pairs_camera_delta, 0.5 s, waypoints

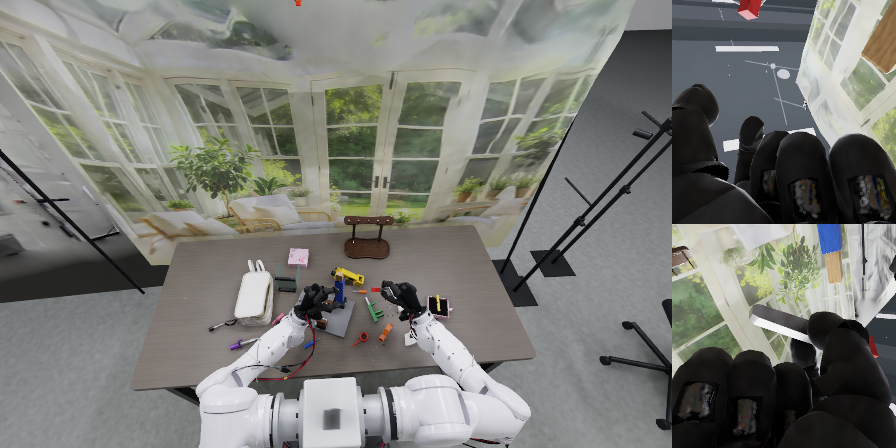R 169 240 1116, -97 -8 22, -9 99 -4, 5, tips -8 -143 201, 0 -147 190, -10 -118 108, 4 -116 106, 15 -113 97. L 7 256 1050, 98 2 -21, -3 -98 -20, 30, tips -18 138 198, -5 164 187, -8 128 111, 4 125 96, 20 119 86. Camera 1268, -1 -65 -76

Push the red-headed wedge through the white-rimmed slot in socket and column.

R: position x=-52 y=+1 z=-27 rotation rx=+9.7 ry=-9.6 rz=-5.6 grip=-5 thumb thumb_x=+0 thumb_y=+0 thumb_z=+0 little little_x=+0 little_y=+0 little_z=+0 | L: position x=+0 y=-1 z=-1 rotation rx=-0.1 ry=+0.3 rz=-0.7 grip=+1 thumb thumb_x=+0 thumb_y=+0 thumb_z=+0 middle middle_x=+0 middle_y=+0 middle_z=+0
